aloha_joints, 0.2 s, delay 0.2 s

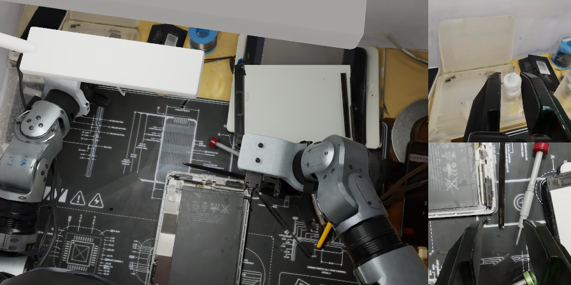R joints -64 -53 53 13 17 22 65, 301 -113 47, 1 47 -88, 100 -4 -1, 34. L joints -38 19 4 7 -14 35 -10, 430 160 88, 92 -19 -34, -20 -98 1, 17. Camera 121 -73 819, 27 5 -96, 19 -98 0
[-0.660, 0.339, 0.078, 0.119, -0.238, 0.617, -0.171, 0.20, -1.111, -0.920, 0.932, 0.226, 0.301, 0.379, 1.135, 0.42]

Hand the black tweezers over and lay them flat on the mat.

[-0.777, 0.322, 0.127, 0.331, -0.201, 0.518, -0.090, 0.02, -1.111, -0.920, 0.932, 0.226, 0.301, 0.378, 1.135, 0.41]
